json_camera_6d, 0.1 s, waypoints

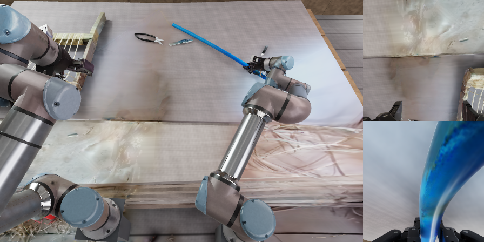R 422 -356 1436, -46 -16 87, -69 68 -24, 26. L -348 -161 738, 1 9 100, -100 -6 1, 88. Camera 1063, 2 -55 -84
{"right": {"position": [0.422, -0.356, 1.436], "rotation": [0.557, 0.712, 0.428, -0.691, 0.683, -0.237], "gripper": 0.026}, "left": {"position": [-0.348, -0.161, 0.738], "rotation": [-0.063, 0.994, -0.088, -0.998, -0.062, 0.013], "gripper": 0.088}}

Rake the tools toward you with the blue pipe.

{"right": {"position": [0.472, -0.313, 1.409], "rotation": [0.609, 0.646, 0.461, -0.588, 0.757, -0.284], "gripper": 0.000}, "left": {"position": [-0.348, -0.161, 0.738], "rotation": [-0.063, 0.994, -0.088, -0.998, -0.062, 0.013], "gripper": 0.088}}
